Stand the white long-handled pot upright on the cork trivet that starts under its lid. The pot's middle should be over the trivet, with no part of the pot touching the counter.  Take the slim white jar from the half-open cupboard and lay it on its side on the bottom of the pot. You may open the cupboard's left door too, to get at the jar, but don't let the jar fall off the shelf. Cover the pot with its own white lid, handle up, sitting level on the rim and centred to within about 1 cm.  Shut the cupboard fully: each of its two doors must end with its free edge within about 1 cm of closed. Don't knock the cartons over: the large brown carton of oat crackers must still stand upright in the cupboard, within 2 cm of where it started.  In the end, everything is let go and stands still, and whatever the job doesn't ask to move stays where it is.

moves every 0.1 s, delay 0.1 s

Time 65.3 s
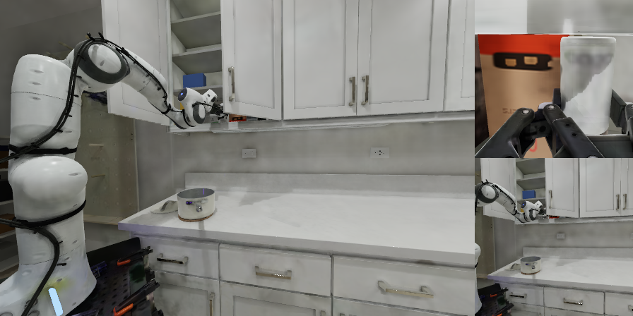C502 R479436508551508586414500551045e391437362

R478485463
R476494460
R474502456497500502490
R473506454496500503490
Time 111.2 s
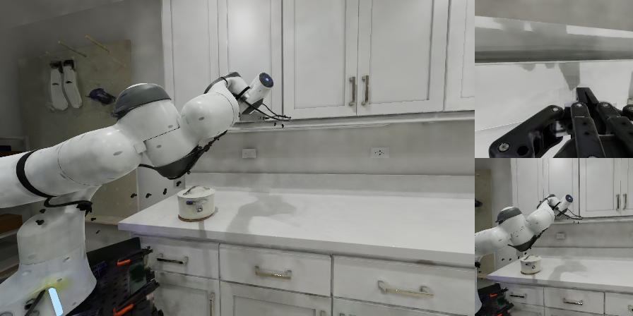C502 R504447482471519594405501470000e456489338

R497509512
R499505509
R501501505
R501501505
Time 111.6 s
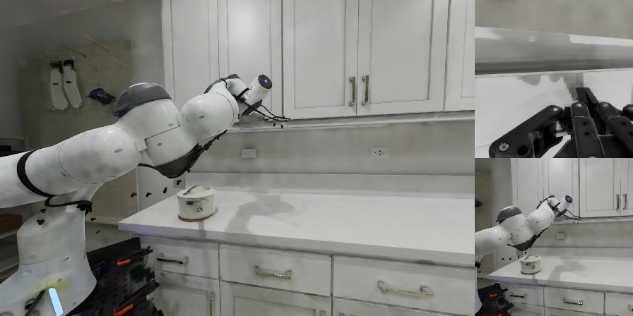C502 R503449484471521593405500470000e456488338

R501501505
R501501505
R495503491500500501540
R490504477500500501540
R488505468500501500540
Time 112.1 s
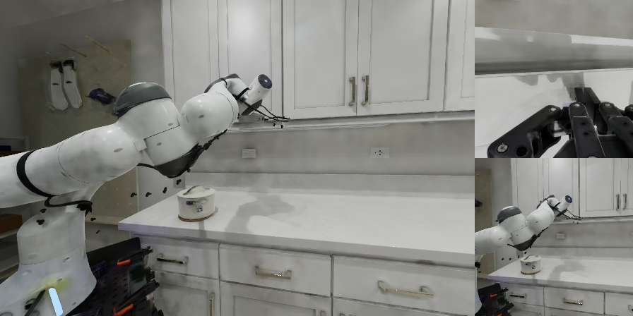C502 R503449483470522593405500470013e455488336

R483504457501501501540
R479503452501500501540
R476501452502500502535
R478500464503500503525
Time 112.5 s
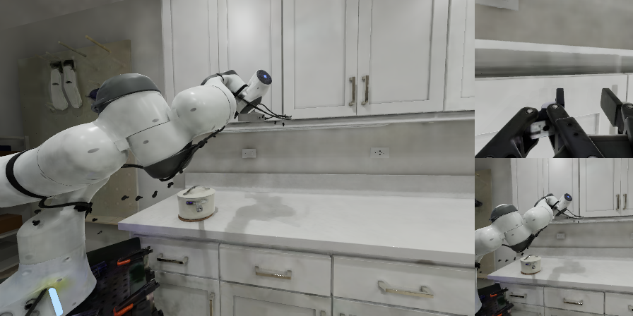C502 R501451472472525593404502471049e454488327

R478499469504499503517
R479497474504499503508
R480496476505499503500
R482494477505499503500
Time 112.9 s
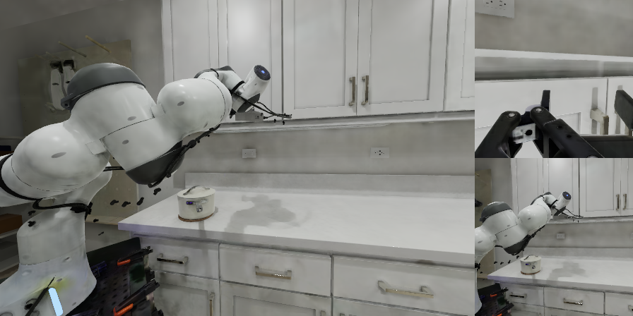C502 R498453465472525593404502471065e452489318

R483494479505499503500
R484493481504499503500e495511478
R485493482504499503500e494509479
R486492482504500503500
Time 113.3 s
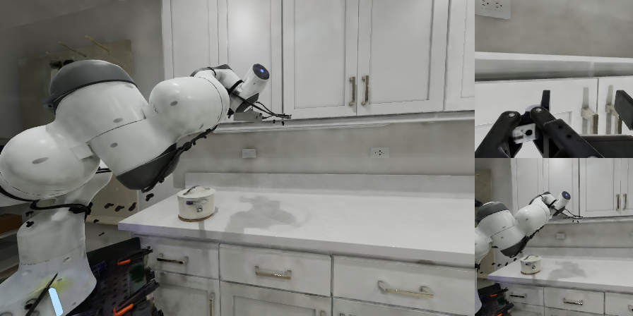C502 R496453461471525593405501470065e451490314

R487493483504500502500
R488493485504500501500
R488493488504500501500
R489492490504500501500
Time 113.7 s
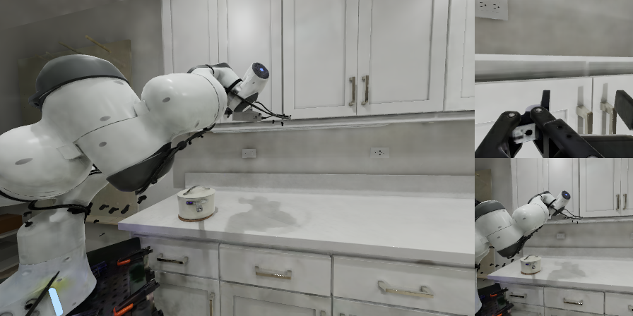C502 R495454459471525593404500470065e450490312

R489491492504500501500
R490491492504500501500
R491491492504500501500
R491491492504500501500
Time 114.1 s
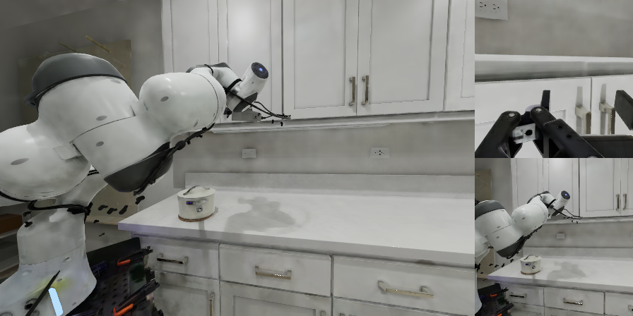C502 R495453459472524593404500471065e449491311

R492493492504499502500
R494496494503499502500
R497498497
hold
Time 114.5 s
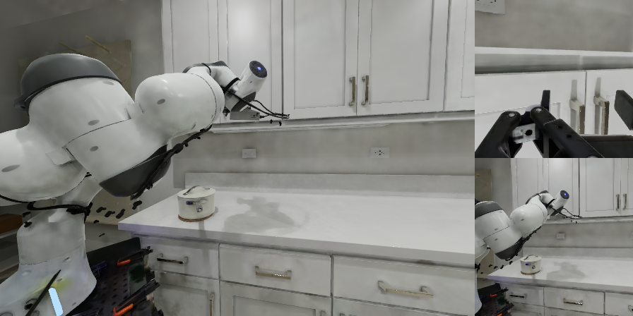C502 R493451456471521593405500470065e449492309

hold
R500500502
R501500502
R501499502
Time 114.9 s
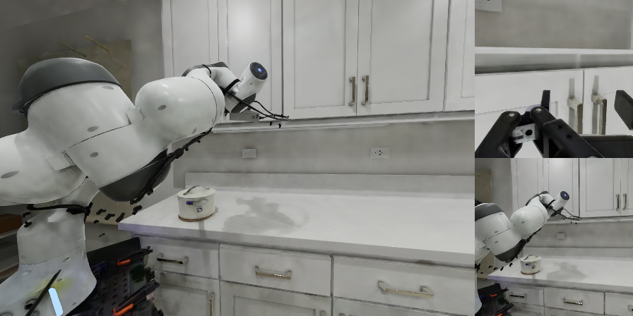C502 R492451456470520593405500470065e449494308

R502500502
R502500502
R502500502
R502500502
R503500501
R503500501
R503500501
R502501501
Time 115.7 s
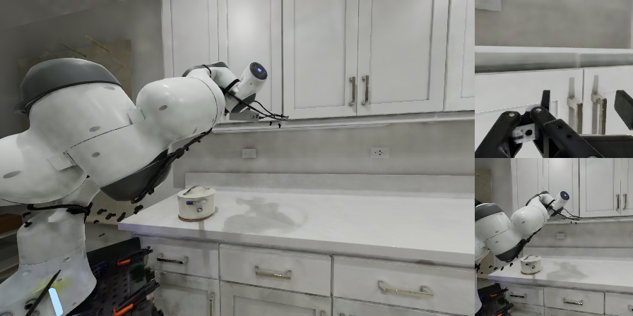C502 R492451457470520593405500470065e450494309

hold
hold
hold
hold
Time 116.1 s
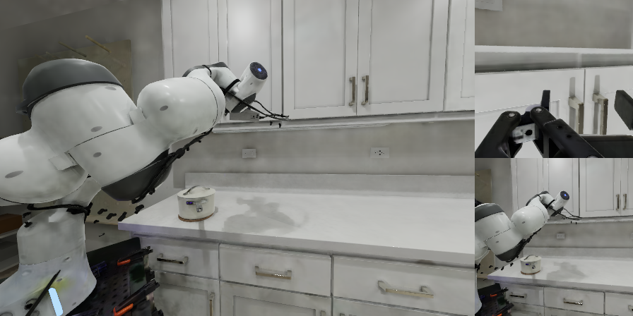C502 R493451457470520593405500470065e450494309

done
